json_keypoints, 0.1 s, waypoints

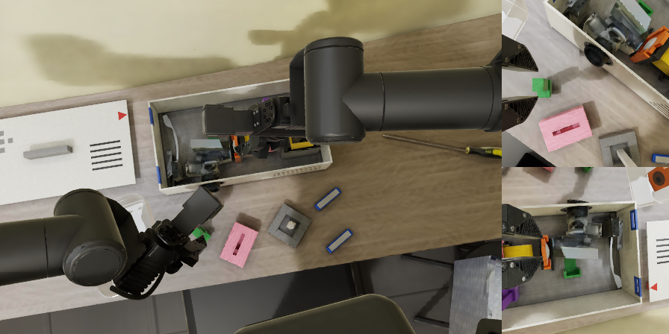R 403 20 150, 10 34 -94, 99 -11 6, 24. L 231 148 117, 14 -17 -98, -79 -61 0, 32. Camera 202 34 990, 16 -3 -99, -16 -99 0
{"right": {"points": [391.2, -20.6, 262.5, 381.0, 22.7, 148.9, 424.5, 17.8, 151.6]}, "left": {"points": [214.8, 168.4, 234.2, 210.5, 132.1, 117.0, 251.7, 163.8, 117.1]}}

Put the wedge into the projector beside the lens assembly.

{"right": {"points": [361.0, -57.1, 256.9, 364.6, -24.4, 139.7, 404.4, -27.5, 147.1]}, "left": {"points": [216.0, 166.4, 212.7, 210.8, 130.1, 95.5, 252.3, 161.8, 95.5]}}
